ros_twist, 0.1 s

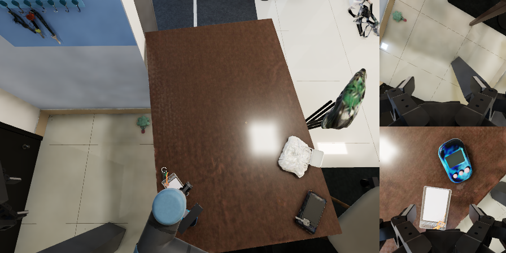R 457 -129 91, 0 0 -100, -92 39 0, 82. L 328 254 307, -2 -1 -100, -66 -75 2, 85. Camera 508 -160 846, 29 11 -95, 35 -94 0

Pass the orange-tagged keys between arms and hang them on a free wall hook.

right_twist: {linear: {x: 0.088, y: 0.103, z: -0.080}, angular: {x: 0.00, y: 0.00, z: -0.13}}
right_gripper: {position: 0.082}
left_twist: {linear: {x: 0.000, y: 0.000, z: 0.000}, angular: {x: 0.00, y: 0.00, z: 0.00}}
left_gripper: {position: 0.085}
